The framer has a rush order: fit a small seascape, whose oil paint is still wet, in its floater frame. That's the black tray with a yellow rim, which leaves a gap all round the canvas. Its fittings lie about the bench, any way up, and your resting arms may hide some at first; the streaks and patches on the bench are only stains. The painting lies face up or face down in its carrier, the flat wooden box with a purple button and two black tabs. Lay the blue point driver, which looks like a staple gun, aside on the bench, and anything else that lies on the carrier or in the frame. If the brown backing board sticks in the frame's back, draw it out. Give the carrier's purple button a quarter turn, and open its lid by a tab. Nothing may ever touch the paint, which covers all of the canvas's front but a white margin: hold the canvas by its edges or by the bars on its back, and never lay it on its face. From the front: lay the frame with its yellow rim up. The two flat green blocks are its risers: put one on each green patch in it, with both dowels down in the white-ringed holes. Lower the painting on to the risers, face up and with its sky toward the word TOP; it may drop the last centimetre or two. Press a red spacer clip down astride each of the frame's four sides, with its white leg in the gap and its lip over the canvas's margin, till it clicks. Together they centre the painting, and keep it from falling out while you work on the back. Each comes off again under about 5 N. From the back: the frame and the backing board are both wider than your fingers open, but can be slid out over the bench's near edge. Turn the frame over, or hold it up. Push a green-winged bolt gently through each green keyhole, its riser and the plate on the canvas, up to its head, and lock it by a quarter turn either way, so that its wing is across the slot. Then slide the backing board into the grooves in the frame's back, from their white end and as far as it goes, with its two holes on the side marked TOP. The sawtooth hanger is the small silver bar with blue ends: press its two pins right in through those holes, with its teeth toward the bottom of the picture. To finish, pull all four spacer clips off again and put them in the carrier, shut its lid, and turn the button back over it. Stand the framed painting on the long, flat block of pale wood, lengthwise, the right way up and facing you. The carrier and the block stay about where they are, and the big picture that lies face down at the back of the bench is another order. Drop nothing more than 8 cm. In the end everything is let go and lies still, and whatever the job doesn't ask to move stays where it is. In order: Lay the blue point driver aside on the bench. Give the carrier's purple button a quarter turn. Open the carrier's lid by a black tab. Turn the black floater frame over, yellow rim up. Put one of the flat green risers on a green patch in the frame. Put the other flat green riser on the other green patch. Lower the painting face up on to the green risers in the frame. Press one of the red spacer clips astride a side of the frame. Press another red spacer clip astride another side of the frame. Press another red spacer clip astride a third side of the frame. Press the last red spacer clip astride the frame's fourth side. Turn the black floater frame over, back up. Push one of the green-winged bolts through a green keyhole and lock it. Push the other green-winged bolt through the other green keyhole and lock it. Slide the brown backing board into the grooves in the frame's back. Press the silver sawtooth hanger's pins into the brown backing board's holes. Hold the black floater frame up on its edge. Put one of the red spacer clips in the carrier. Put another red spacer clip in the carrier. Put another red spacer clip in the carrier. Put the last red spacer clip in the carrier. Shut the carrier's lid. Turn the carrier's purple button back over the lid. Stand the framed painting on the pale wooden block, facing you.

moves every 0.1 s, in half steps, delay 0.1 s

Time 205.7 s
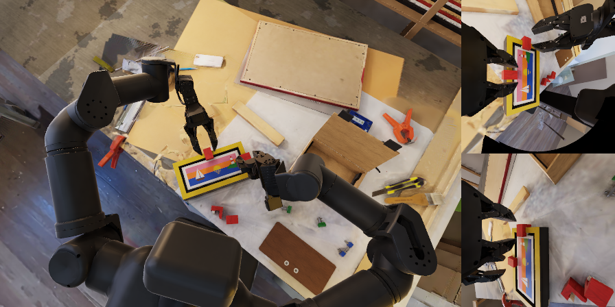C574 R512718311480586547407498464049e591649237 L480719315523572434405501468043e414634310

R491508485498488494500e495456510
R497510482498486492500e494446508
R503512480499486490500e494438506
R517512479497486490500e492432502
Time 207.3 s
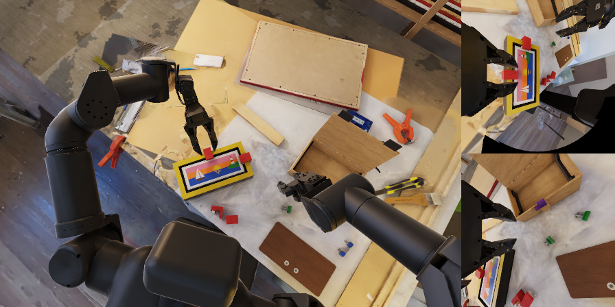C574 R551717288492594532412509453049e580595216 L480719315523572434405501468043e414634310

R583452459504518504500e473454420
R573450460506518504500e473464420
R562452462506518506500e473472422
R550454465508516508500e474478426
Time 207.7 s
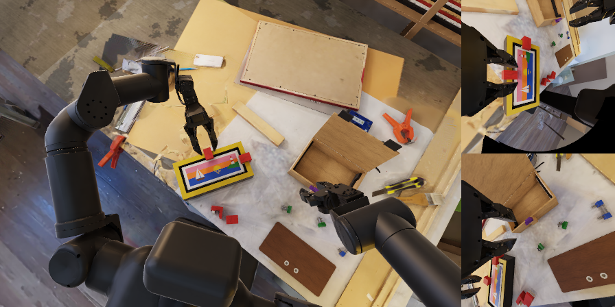C574 R567706279492593535406505466049e574586199 L480719315523572434405501468043e414634310

R542458466508516508500e476484432
R532464470508514508500e480490439
R526470475508510506500e483494447
R519476481508508506500e485496457
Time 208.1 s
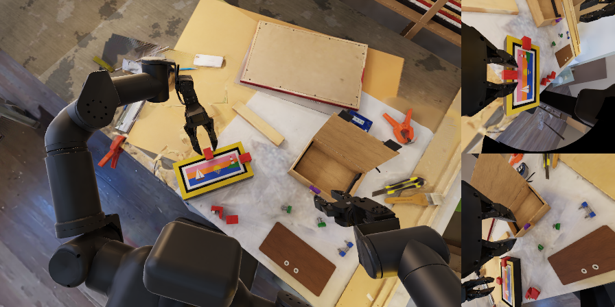C574 R573699273489591541403500475049e570583187 L480719315523572434405501468043e414634310

R513482487506506504500e488498469
R509490490e493500482
R502496494e496500492
R500500496
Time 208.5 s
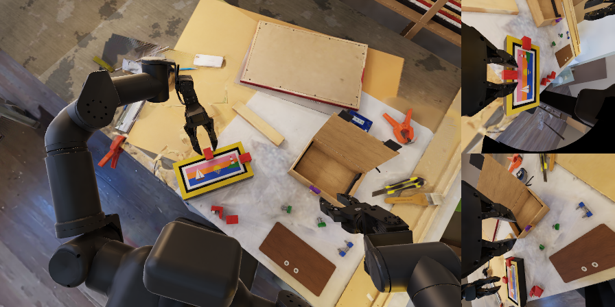C574 R575696271489589544403499477049e568583182 L480719315523572434405501468043e414634310

hold
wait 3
R510518493498502500500e506504504
R532560476498506498500e523512517
R547608451496510498500e540522532
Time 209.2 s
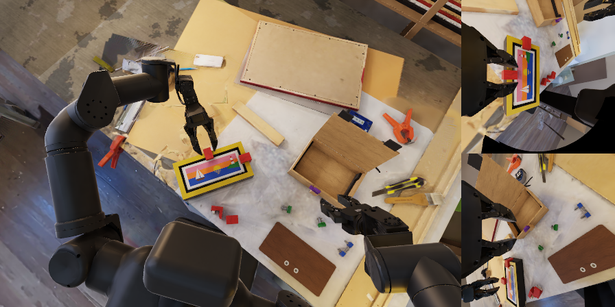C574 R577699270490589544402500478049e570584183 L480719315523572434405501468043e414634310

R541640418490512499500e550532541
R528640400488514501500e550536541
R510616400490512503500e542532533
R500574426492508504500e527522520
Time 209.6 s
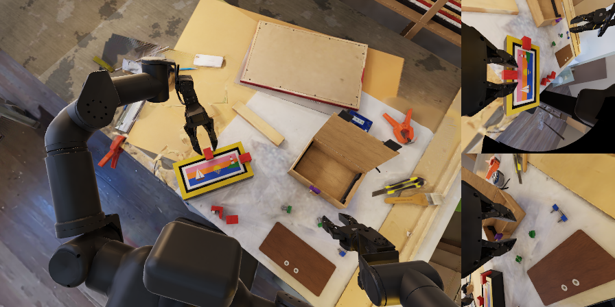C574 R586726253496591541401501486049e578589190 L480719315523572434405501468043e414634310

R496532464494504502500e511510509
R498508492
hold
hold
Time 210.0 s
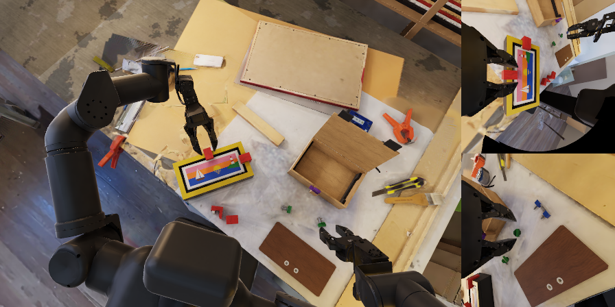C574 R585730249496592538401500487049e580592192 L480719315523572434405501468043e414634310

hold
L500470500500500500519
L500440500500500500519
L502454502502500498514
L502486500502502500505
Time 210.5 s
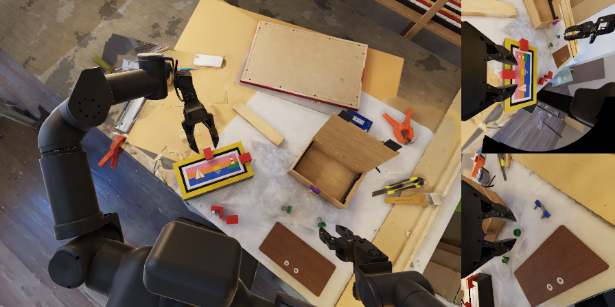C574 R585730249496592538401500487049e580592192 L480712315523572434405500468059e413630309

hold
hold
hold
L509504490e504498500
L524512459502508502500e516490499
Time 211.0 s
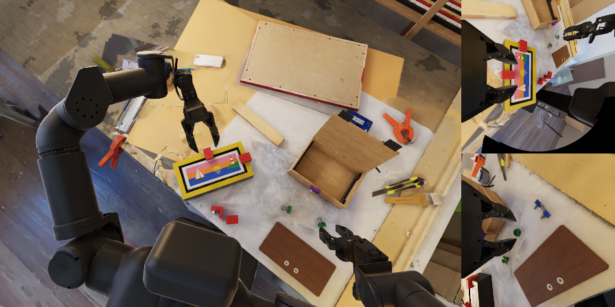C574 R585730249496592538401500487049e580592192 L480711315523572434405500468061e413629309

L539522418506520506500e532478498
L545530386512530507500e544468495
L540538368516534505500e551462491
L524540361518538503500e555458487
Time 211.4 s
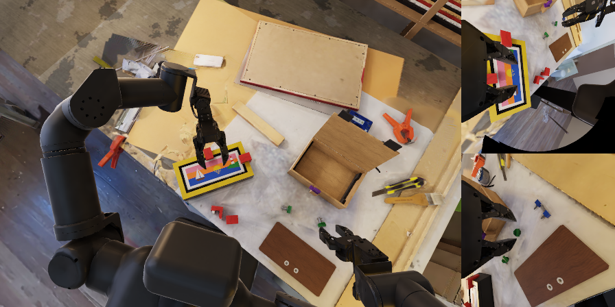C574 R585730249496592538401500487049e580592192 L489719294508578438401498485061e421623308

L508538368520540501500e553460485
L495534385518538497500e547464485
L489526411514530495500e537472486
L489514447508518498500e523484491
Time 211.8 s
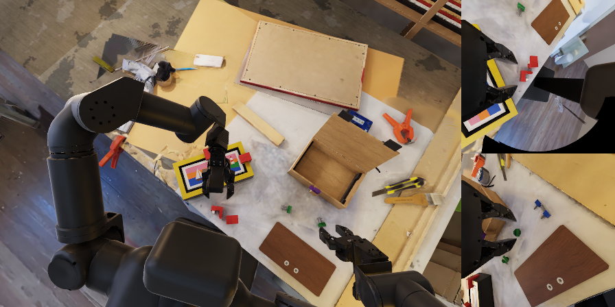C574 R585730249496592538401500487049e580592192 L489727272495586449400500510061e429617305

L495502478502508500500e510494497
L500500496
hold
hold
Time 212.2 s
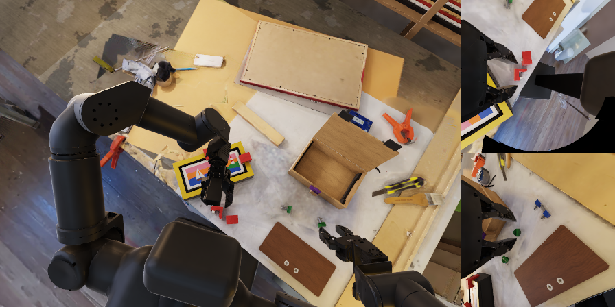C574 R585730249496592538401500487049e580592192 L488727269493586450401499513061e431616305

hold
L502518494
L503532488498502500500
L501526490
L500522492e487536515
L498522494e481538517
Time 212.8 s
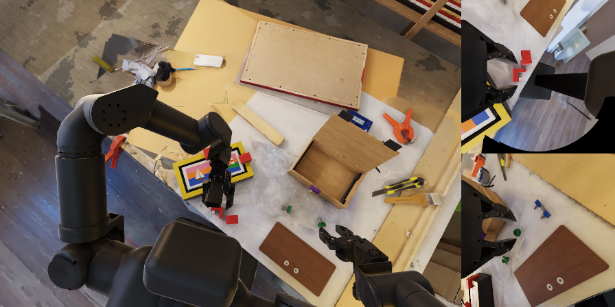C574 R585730249496592538401500487049e580592192 L489733268492587451401499514061e433620306

L501520488
L500516492
L500512494
L500512496e490524507
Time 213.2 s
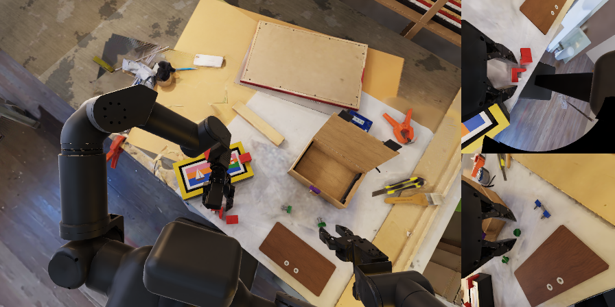C574 R585730249496592538401500487049e580592192 L489736266493586450401500514061e431624308

L498512496e485528509
L500510492
L500510494
L500506498
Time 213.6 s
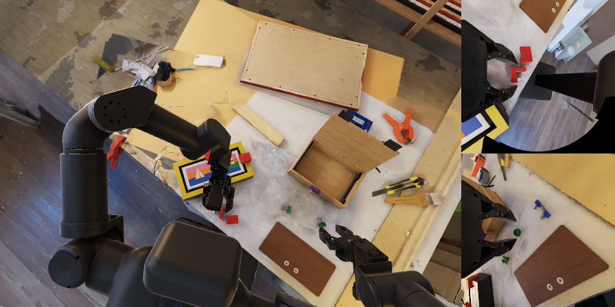C574 R585730249496592538401500487049e580592192 L489738266493586450401500514061e430628309

L500502500500500500460
L500502500500500500460e492510504
L500502500500500500460e492510504
L500500498498500500460
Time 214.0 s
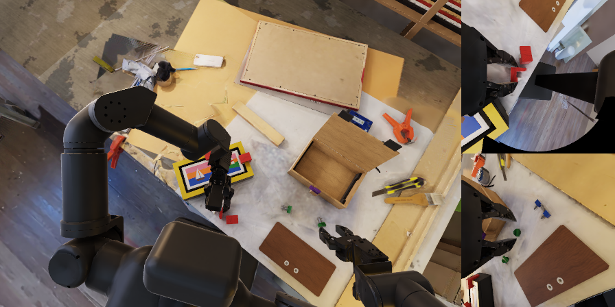C574 R585730249496592538401500487049e580592192 L489739266492586450401500514042e430629309

L500500500500500500460
L500500500500500500460
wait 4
L500478500
L500454500
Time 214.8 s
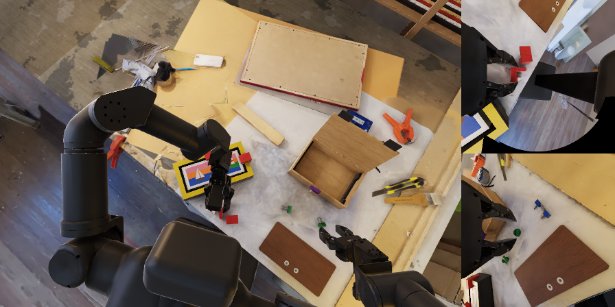C574 R585730249496592538401500487049e580592192 L489738265492586449401499515042e429628309

L502430502
L502416502
L502410502
L502412502
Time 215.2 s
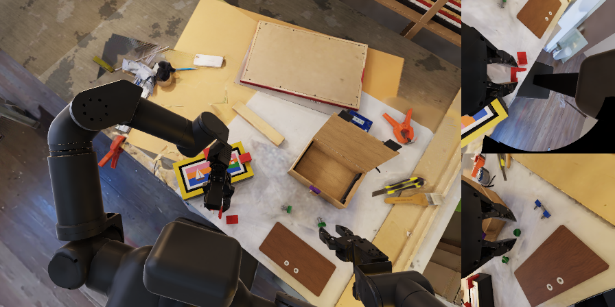C574 R585730249496592538401500487049e580592192 L488722265492586449401499514042e425620307

L502448502
L502484502
hold
hold
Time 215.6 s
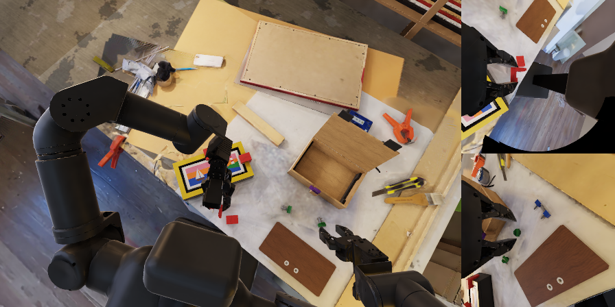C574 R585730249496592538401500487049e580592192 L489715266492586450401500515042e421615305

hold
L507496518500488500490e488498499
L524492572504458498490e458498497
L533486646508422496490e422498491
L518478707508396494490e397500484
L480474737506384496490e383508475
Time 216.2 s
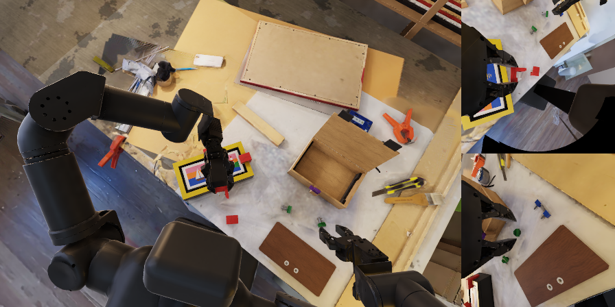C574 R585730249496592538401500487049e580592192 L494712292519587455407502464042e408616303

L434476734500384498490e384516467
L406482701494394498490e396522464
L403490648492416500490e418522467
L433496584494450500490e451516479
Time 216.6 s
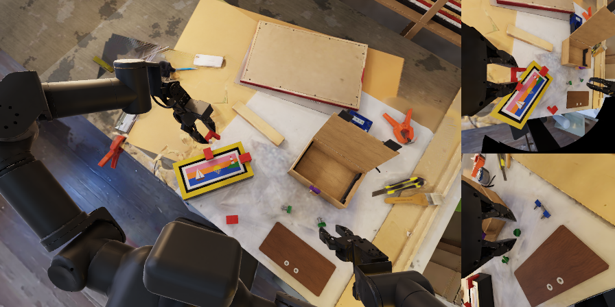C574 R585730249496592538401500487049e580592192 L477709333546586478457500410042e389619298

L474498532498482500490e481506491
L496500506
hold
hold
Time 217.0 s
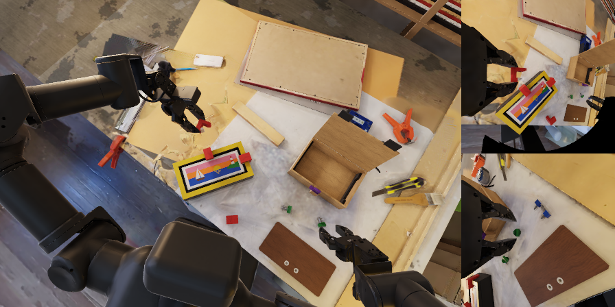C574 R585730249496592538401500487049e580592192 L474708337547586481464499407042e385622297

hold
L500534506e506512508
L501610510e524538530
L498670500e538562542
L489654483e532558534
L491576483e515528515
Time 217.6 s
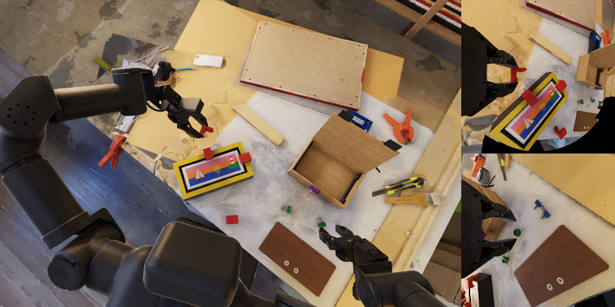C574 R585730249496592538401500487049e580592192 L474730338548586482465500407042e389628301

L498518496
hold
hold
hold
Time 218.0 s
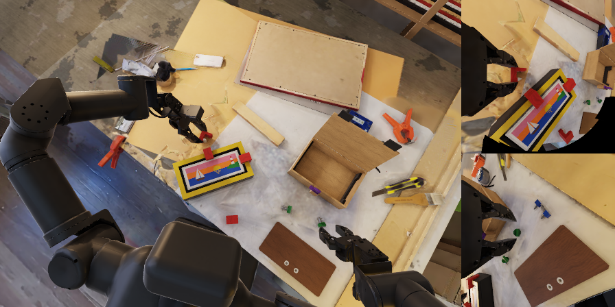C574 R585730249496592538401500487049e580592192 L474736337547586481465499407042e390631303

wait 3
L500504500
L500508500500498498490
L500510498
L498510498
L498508500
L498506500
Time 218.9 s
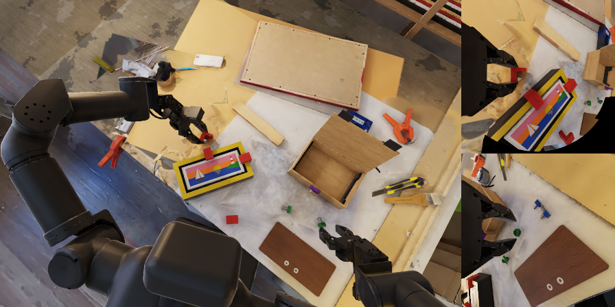C574 R585730249496592538401500487049e580592192 L474738337548586481465499406042e391632303

L498506500
L498506500
L498506500
L498506500
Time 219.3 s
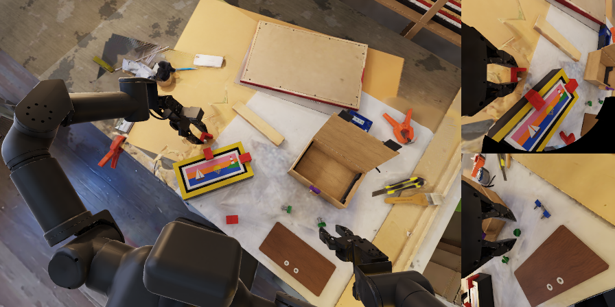C574 R585730249496592538401500487049e580592192 L474739337548585481465499406042e391632303

L500500500
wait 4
L500500500500500500521
L500500500500500500521
L500500500500500500519
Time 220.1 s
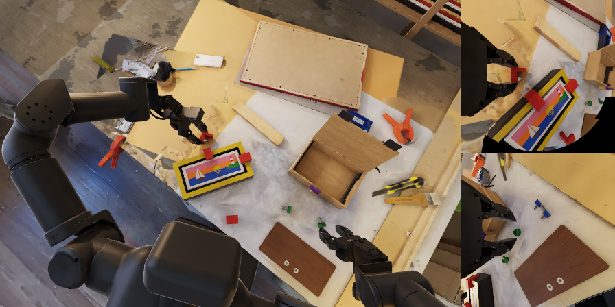C574 R585730249496592538401500487049e580592192 L474739337548586481465499406049e391632303

L500500500500500500508
hold
hold
hold
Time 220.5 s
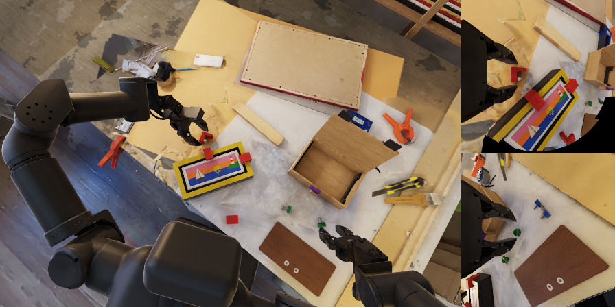C574 R585730249496592538401500487049e580592192 L474739337548586481465499406062e390632303

hold
L494474502
L486448505
L485448511497500486500
L485464509492500471500
L481486509488498467500
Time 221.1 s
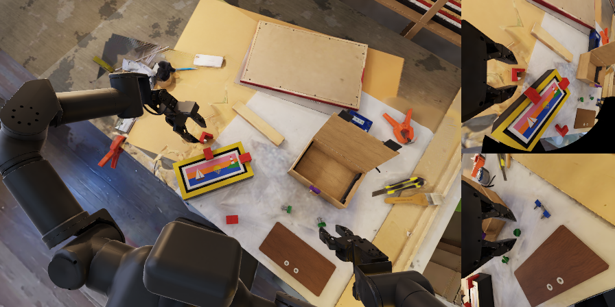C574 R585730249496592538401500487049e580592192 L472729338556580478464500407062e385633300

L484498507488498469500
L486504505486498469500
L486504505486498469500
L484506507488498469500
